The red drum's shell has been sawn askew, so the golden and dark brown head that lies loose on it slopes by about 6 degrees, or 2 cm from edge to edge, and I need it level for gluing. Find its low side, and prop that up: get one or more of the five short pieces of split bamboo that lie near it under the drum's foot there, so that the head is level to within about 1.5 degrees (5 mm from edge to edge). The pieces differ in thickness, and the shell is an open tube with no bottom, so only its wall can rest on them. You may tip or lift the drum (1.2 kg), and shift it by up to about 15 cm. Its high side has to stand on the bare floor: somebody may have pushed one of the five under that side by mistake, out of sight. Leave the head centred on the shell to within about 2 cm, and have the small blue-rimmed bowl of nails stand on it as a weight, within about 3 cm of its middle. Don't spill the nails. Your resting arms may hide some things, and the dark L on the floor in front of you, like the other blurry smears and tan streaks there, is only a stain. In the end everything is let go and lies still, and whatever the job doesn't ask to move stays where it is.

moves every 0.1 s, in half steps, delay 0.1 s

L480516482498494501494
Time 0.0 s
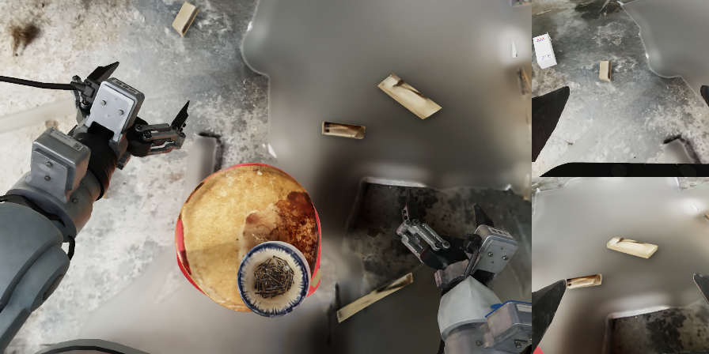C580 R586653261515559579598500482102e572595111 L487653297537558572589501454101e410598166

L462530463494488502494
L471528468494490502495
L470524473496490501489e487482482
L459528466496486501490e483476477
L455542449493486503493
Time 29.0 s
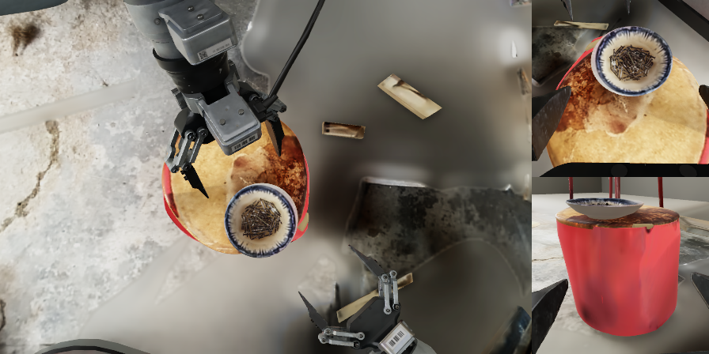C580 R544664234434512574574490567099e566599114 L517640262537571440414501449100e415549272

L513552472
L517558466
L510538475
L512528474
L518526474
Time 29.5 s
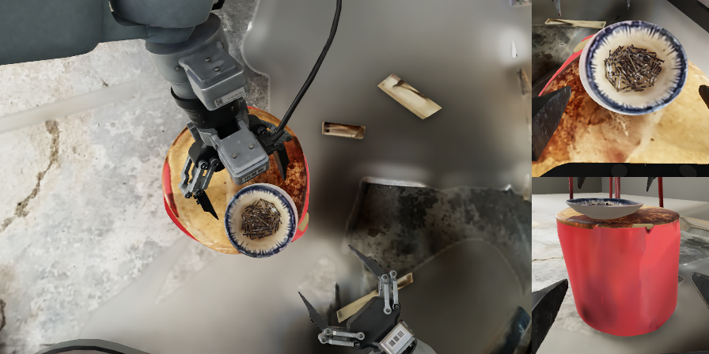C580 R544664234434512574574491567099e566599114 L521651255536571440414501449100e419554272

L518526463
L509514477
L508506482
L512506481
L510506477
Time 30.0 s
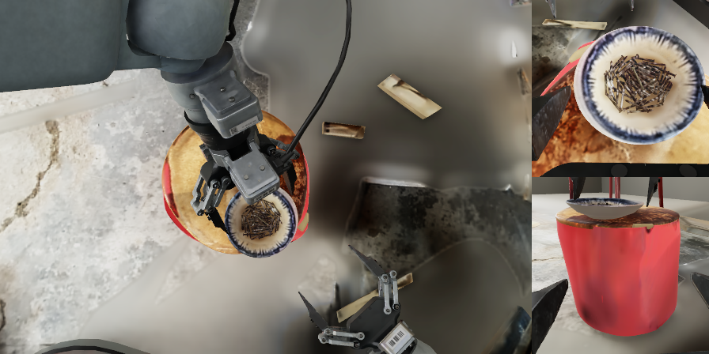C580 R544664234434512574574491567099e566599114 L524655250536571440414501449100e421557272

L506504483
L505504490
L503502492500502500460
L500500496500502500460
L500500500500500500460
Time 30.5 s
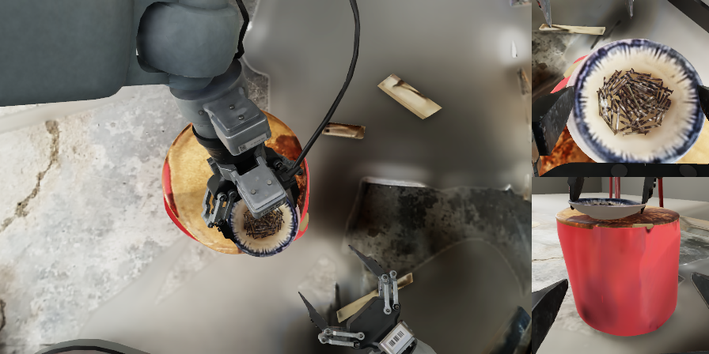C580 R544664234434512574574491567099e566599114 L526656247536571440414501449090e422558272

L500500500500500500460
L500500500500500500460
L500488500
L500476500
L501478502
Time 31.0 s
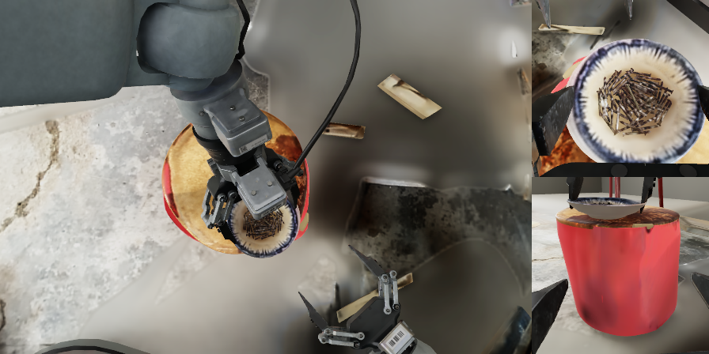C580 R544664234434512574574491567099e566599114 L525655246536571439414500449090e422557272

L503488503
L503494501
L501496504
L501496504
L501496504
L501496504
L501498502
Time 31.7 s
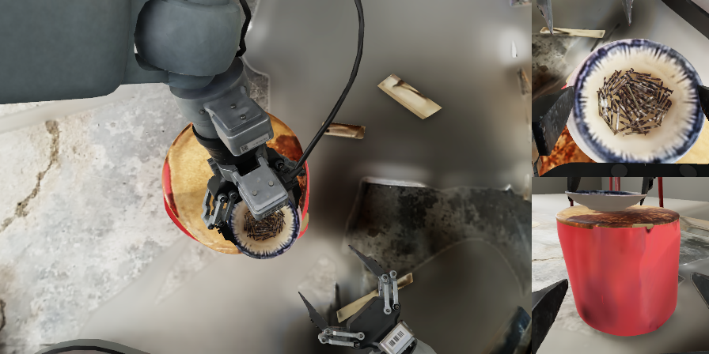C580 R544664234434512574574491567099e566599114 L526653246536571440414500449090e421556272

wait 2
L497494510
L492490518
L484496532
L480502538
L480508542
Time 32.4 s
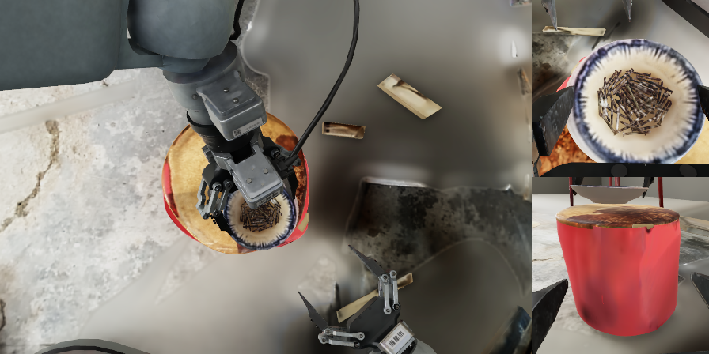C580 R544664234434512574574491567099e566599114 L523651250536571439413501450090e420555272

L483508541
L488506526
L491506521
L490506519
L489508521
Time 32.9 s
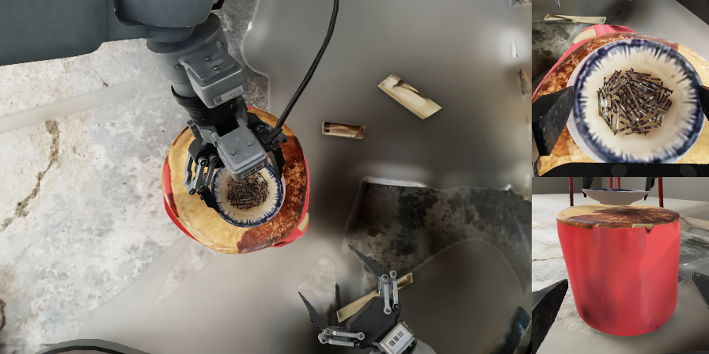C580 R544664234434512574574491567099e566599114 L520653257536571439414501450090e420555272

L494506517
L495504510
L498506507
L497508508
L495512510
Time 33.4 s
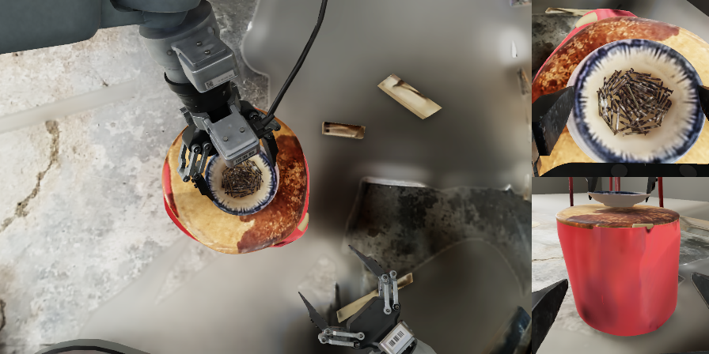C580 R544664234434512574574491567099e566599114 L518654261536571440414501449090e420555272

L494512507
L496508501
L499504498
L500502496
L500502496
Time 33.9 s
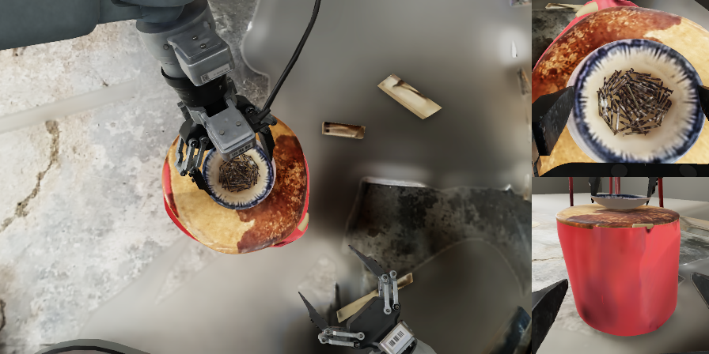C580 R544664234434512574574491567099e566599114 L517655262536571440414501449090e421556272

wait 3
L500502500500500500514
L500502500500500500511
L500500500500500500510
hold
hold
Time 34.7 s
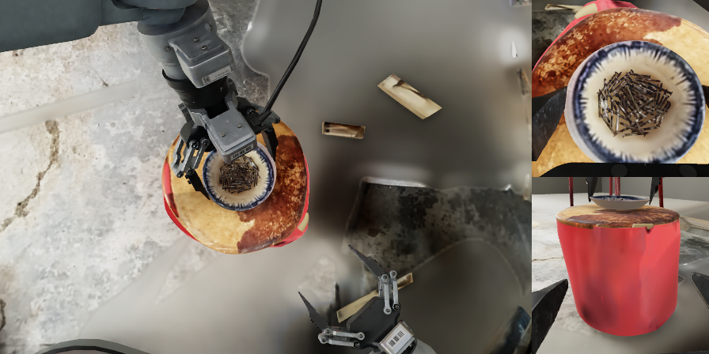C580 R544664234434512574574491567099e566599114 L518655262536571440414501449100e421555272

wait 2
L492484512
L486466525
L477450547
L473446557
L467448566
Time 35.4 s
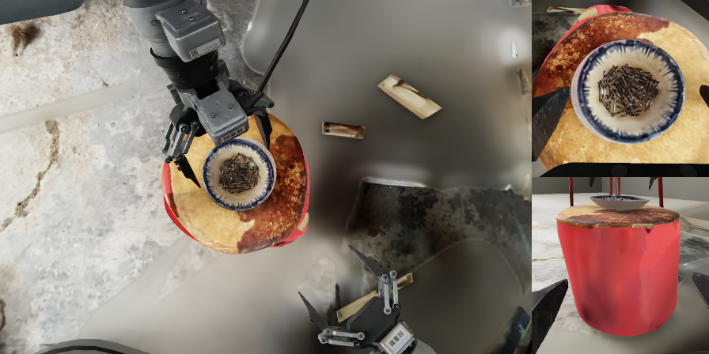C580 R544664234434512574574491567099e566599114 L514649267536571439413500450101e419552272

L469448565
L480446548
L489446532e495456508
L497468514e499466509
L498490505
